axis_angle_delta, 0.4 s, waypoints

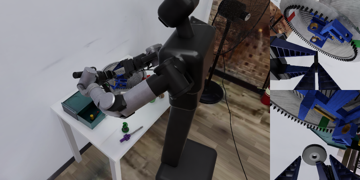R 417 -12 188, 76 33 -56, -62 65 -45, 59. L 423 11 191, -5 -83 -56, 76 33 -56, 8. Camera -151 858 1044, 31 -65 -70, -90 -44 1

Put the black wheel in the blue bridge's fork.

right position: -1.3 -0.7 1.0; rotation: -0.20 0.63 -0.76 0.7
left position: 0.0 0.0 0.0; rotation: 0.01 0.29 0.96 0.6; gripper: 0.0
